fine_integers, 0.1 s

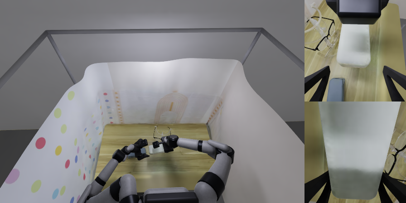R 383 -56 192, -2 5 -100, 98 18 -1, 68. L 356 91 222, 13 -76 -64, -98 -19 3, 89. Camera -49 69 1277, 64 -2 -77, -3 -100 1
38275,-5650,19150,-19816,-23813,-384,6756,35599,9134,22234,18770,-15324,8607,8890

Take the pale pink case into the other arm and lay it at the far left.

38281,-5664,19147,-19820,-23810,-380,2678,36436,6849,20575,18815,-15436,8739,8968
